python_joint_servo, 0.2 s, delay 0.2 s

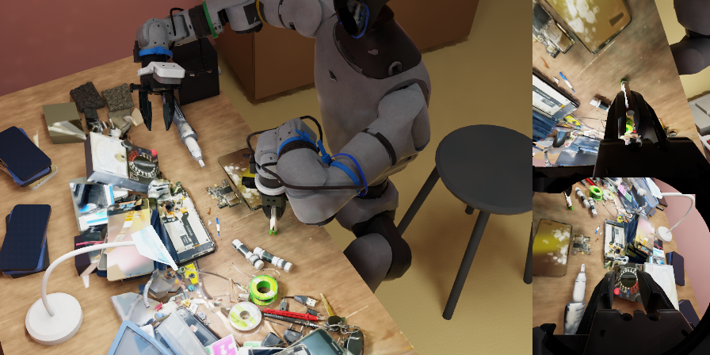R joints -37 -61 30 39 29 -34 74, 303 -204 123, 26 74 -61, 93 -3 36, 31. L joints -84 33 -93 -35 -22 76 -49, 174 34 52, -3 1 -100, -84 54 3, 9. Camera 503 693 983, -28 -60 -75, -91 42 1
right.servo_j([-0.654, -1.058, 0.528, 0.676, 0.502, -0.586, 1.284])
right.gripper.move(0.031)
left.servo_j([-1.472, 0.570, -1.627, -0.612, -0.383, 1.319, -0.861])
left.gripper.move(0.009)

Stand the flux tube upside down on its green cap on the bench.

right.gripper.move(0.032)
left.servo_j([-1.479, 0.573, -1.621, -0.619, -0.392, 1.327, -0.863])
left.gripper.move(0.036)
